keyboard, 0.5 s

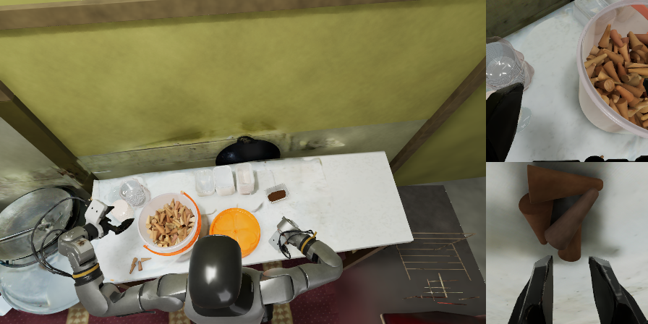R 195 1087 336, 29 92 24, -67 1 75, 25. L -395 847 313, 41 59 69, 88 -5 -48, 82. Camera 1114, 0 86 52, 100 0 0

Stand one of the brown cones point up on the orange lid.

R> d2 f6 w2 x1
